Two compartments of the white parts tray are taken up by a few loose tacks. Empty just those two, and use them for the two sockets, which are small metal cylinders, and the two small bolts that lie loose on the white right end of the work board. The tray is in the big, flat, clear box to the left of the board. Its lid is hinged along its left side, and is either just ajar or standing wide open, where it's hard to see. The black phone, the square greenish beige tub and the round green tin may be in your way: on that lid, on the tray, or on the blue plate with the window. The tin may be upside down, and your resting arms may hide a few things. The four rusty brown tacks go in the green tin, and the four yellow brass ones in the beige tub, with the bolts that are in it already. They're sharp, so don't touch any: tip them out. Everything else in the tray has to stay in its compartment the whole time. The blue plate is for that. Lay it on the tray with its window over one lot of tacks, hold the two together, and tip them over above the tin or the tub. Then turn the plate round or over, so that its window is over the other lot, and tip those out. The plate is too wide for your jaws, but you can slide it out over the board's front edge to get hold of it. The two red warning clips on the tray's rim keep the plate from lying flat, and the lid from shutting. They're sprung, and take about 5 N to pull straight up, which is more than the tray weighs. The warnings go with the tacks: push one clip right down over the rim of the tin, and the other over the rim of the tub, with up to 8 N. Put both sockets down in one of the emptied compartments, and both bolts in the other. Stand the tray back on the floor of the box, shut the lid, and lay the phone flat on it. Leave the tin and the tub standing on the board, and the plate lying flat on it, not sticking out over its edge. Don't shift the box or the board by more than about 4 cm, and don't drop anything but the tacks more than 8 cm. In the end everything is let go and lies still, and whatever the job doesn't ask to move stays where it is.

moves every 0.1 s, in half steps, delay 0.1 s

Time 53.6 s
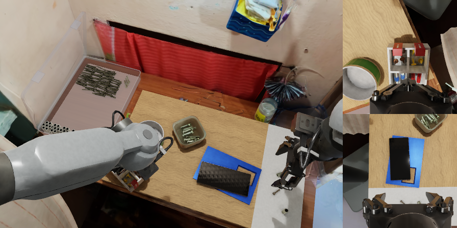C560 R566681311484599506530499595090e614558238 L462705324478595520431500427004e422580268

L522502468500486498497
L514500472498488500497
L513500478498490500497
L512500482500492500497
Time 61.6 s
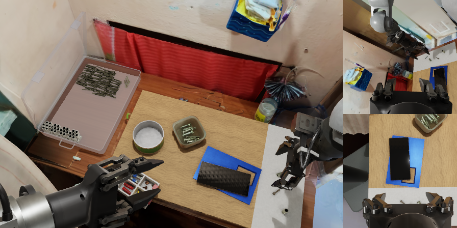C560 R566681311484599506530499595090e614558238 L495612285574551543487574434053e375619215

L511512505483504486500e500522516
L513512505479506483500e500528518
L515512507476506478500e500534518
L515514507475504476500e500542516
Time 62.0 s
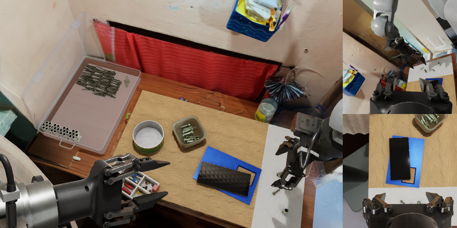C560 R566681311484599506530499595090e614558238 L498614285582547533493566425053e375625218

L512516509473504473500e501546515
L512516511470504471500e503552513
L509514514466504470500e505556513
L507514516464502467500e506560510
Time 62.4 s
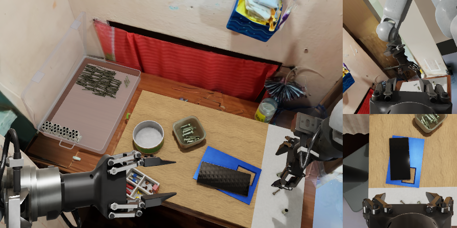C560 R566681311484599506530499595090e614558238 L501617286591536521501549413053e376634220

L503516521463500465500e508564500
L499520524461498465500e510568494
L493522531459496462500e513570489
L488526534459494462500e515572481
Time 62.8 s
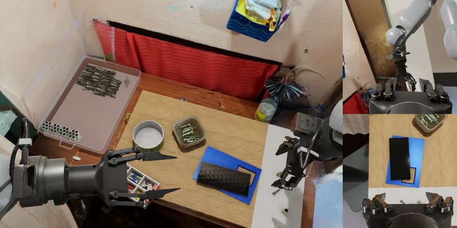C560 R566681311484599506530499595090e614558238 L502621290598516514510522403053e377647220

L481532539457494462500e518572475
L476536542455492461500e520570467
L469546546453488461500e522568458
L465556546455486463500e524564448
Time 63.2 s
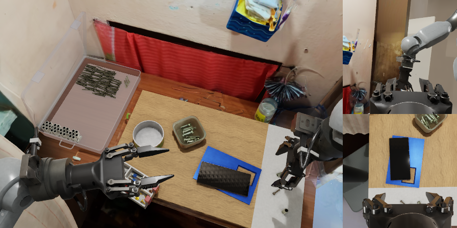C560 R566681311484599506530499595090e614558238 L498627297598493517516487402053e381662214

L459566546453484465500e525558442
L454574543453482465500e529552437
L450586538452482467500e530546431
L449596534454482467500e530538429
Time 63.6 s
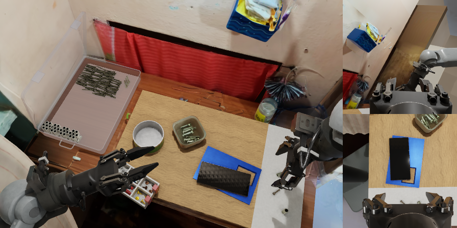C560 R566681311484599506530499595090e614558238 L489640306591477533518451415053e386673202

L446604529454480469500e531530427
L446612521453478473500e532522423
L444614510454478475500e530514423
L446616502456480478500e529506427
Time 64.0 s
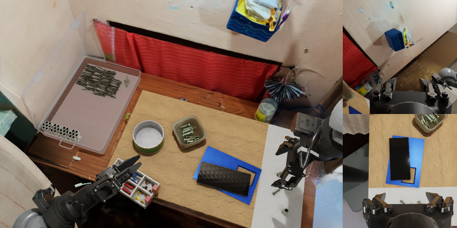C560 R566681311484599506530499595090e614558238 L479661311580473554515422439053e393678187

L448618494457480480500e528500430
L450618485459480481500e527494432
L452614475463480483500e525488436
L457608472466482486500e523484442
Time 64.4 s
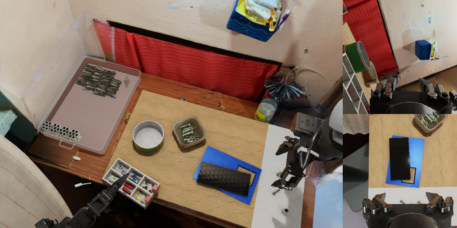C560 R566681311484599506530499595090e614558238 L469684309567480572509406466053e398678173

L460598468468484489500e520484447
L465588465470486489500e519482453
L469576466475488492500e515482460
L474566468479490493500e513484468
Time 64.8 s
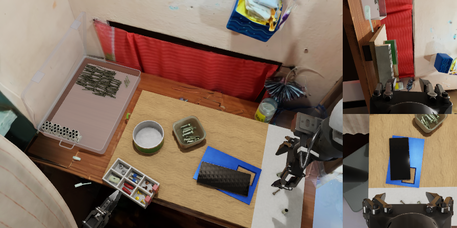C560 R566681311484599506530499595090e614558238 L461703302557492581503401488053e402675162

L479552475483492494500e510486474
L486540480486494497500e508490481
L490524488492496498500e505494489
L495510495e503498495
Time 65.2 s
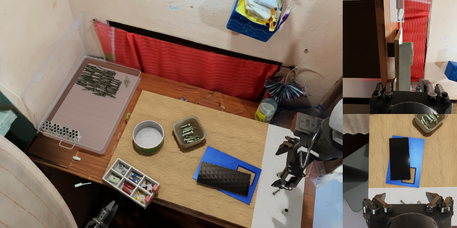C560 R566681311484599506530499595090e614558238 L458712298553499585500400499053e404672158

L496502501
L498502502
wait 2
L507504514e505514507
L524506546500498502500e515546524
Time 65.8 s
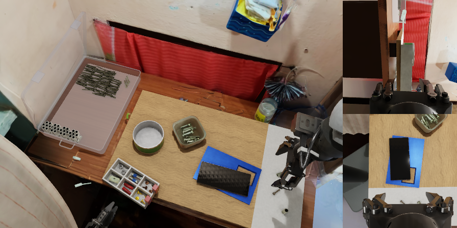C560 R566681311484599506530499595090e614558238 L458713298553500585499400500053e404673158

L541500573e521568542
L539492562e518556541
L520492531e507526522
L505498507
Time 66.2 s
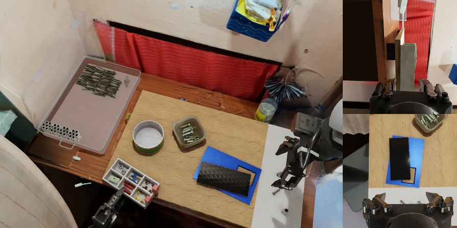C560 R566681311484599506530499595090e614558238 L464713308552500585500400500053e407682164

hold
hold
hold
L500502500500500500460
L500502500500500500460
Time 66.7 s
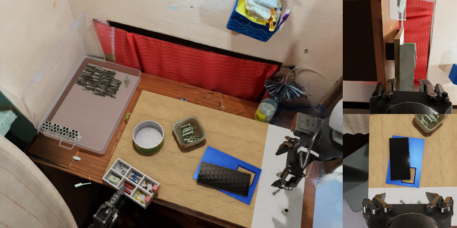C560 R566681311484599506530499595090e614558238 L464712309552500585500400500048e407683164

L500502500500500500460
L500500502500500500471
L500500500500500500471
L500500500500500500471
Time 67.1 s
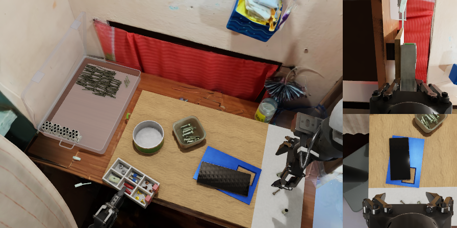C560 R566681311484599506530499595090e613557238 L464713309552500585500400500030e407683164

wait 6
R494502501500498502500e490494506
R477510501499496504500e467480517
R461520501499496506500e435464533
R446530502498496508500e405454548
R436540504498498508500e384454562
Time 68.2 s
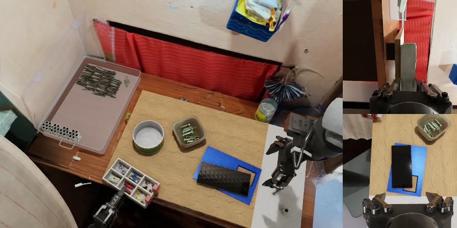C560 R558683312478597506528501596090e605553243 L464713309552500585500400500030e407683164

R433548507500498508500e370462569
R434550510503498507500e367474571
R444550510503502505500e379488563
R457542507503502503500e402498552
